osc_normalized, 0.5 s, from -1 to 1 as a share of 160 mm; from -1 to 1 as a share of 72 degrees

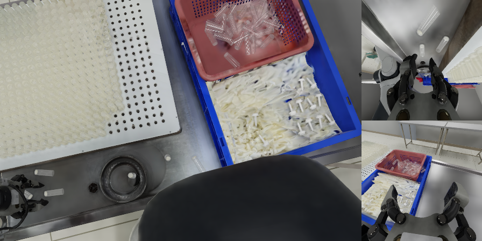R 354 -446 251, 90 36 -25, 37 -93 1, 121. L 237 383 61, -3 -34 -94, 99 -10 1, 28. Camera 189 28 936, 17 -4 -98, -21 -98 0

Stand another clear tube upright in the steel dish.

[0.000, 0.000, 0.000, 0.000, 0.000, 0.000, -1.00, 0.000, -0.001, -0.023, -0.004, -0.004, 0.003, 0.54]
